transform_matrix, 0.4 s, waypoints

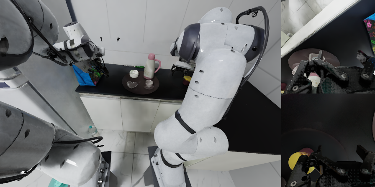R 584 -461 104, 0 0 -100, 43 90 0, 88. L 532 171 171, 22 -22 -95, 71 71 0, 88. Camera -114 8 611, 69 -14 -71, -13 -99 7
right matrix: -0.904 0.428 0.003 0.584 0.428 0.904 -0.002 -0.461 -0.003 -0.001 -1.000 0.104; gripper: 0.088
left matrix: -0.672 0.708 0.217 0.532 0.673 0.706 -0.220 0.171 -0.309 -0.002 -0.951 0.171; gripper: 0.088

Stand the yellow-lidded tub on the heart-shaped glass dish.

right matrix: -0.905 0.425 0.000 0.594 0.425 0.905 0.001 -0.598 0.000 0.001 -1.000 0.120
